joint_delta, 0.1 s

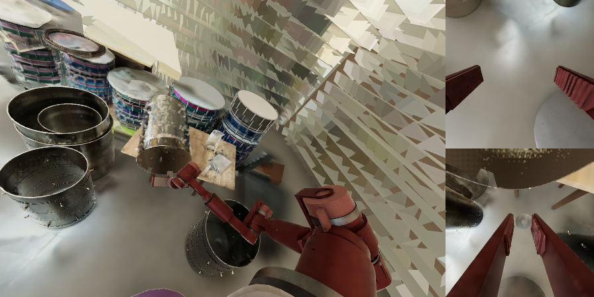R joints 145 -68 -113 -91 4 83 50, 600 -369 83, 43 -25 -86, -49 -87 1, 22. L joints 74 91 -77 -83 9 46 -16, 375 380 -107, 35 -3 -94, -1 -100 3, 92. Base. Head -48 55. Camera 280 -36 854, 32 -70 -63, -61 -67 43

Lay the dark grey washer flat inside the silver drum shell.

R512497471500491496519498 E501500
